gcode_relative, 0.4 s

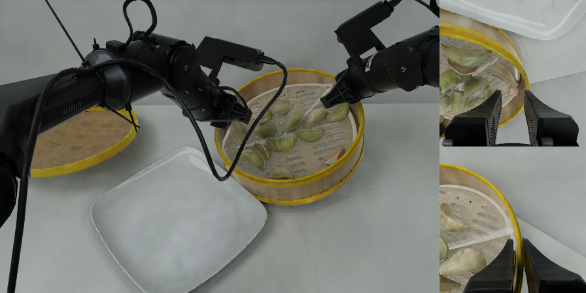R 538 -196 135, 71 8 -70, 41 -85 32, 9. L 479 25 121, 50 -28 -82, 48 88 -1, 27. Camera 9 23 531, 70 0 -72, -1 -100 -2

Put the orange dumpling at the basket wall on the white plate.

T1 G91 G1 X-0.3 Y1.0 Z-1.3 A0.2 B0.1 C0.1 S0.0
T2 G91 G1 X0.0 Y0.0 Z0.0 A0.0 B0.0 C0.0 S26.4
